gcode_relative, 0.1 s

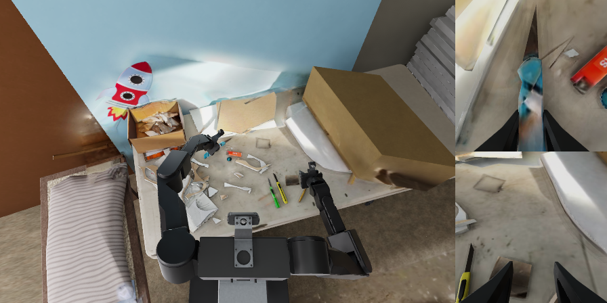R 449 -321 108, 79 18 -58, 22 -98 0, 41. L 628 129 30, 29 -35 -89, -77 -63 -1, 23. Camera -110 25 1355, 47 3 -88, 2 -100 -2

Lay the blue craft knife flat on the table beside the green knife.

T1 G91 G1 X0.0 Y0.0 Z0.0 A0.0 B0.0 C0.0 S41.9
T2 G91 G1 X0.0 Y-0.2 Z-0.4 A0.0 B0.0 C0.0 S11.1
